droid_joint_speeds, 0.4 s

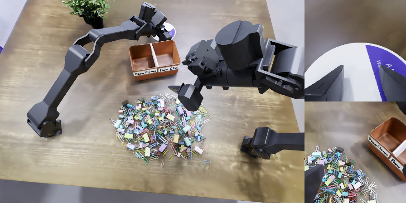R joints 0 70 74 -44 1 1, 136 -75 278, 30 70 -65, 92 -40 0, 86. L joints 34 157 127 -3 10 12, 562 -28 17, 58 -62 -53, -76 -64 -8, 38. Camera -108 -23 678, 37 4 -93, 9 -100 0

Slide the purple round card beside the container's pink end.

[0.00, 0.00, 0.00, 0.00, 0.00, 0.00, 0.00, 0.02, -0.22, -0.09, -0.17, 0.01, -0.01, 0.55]
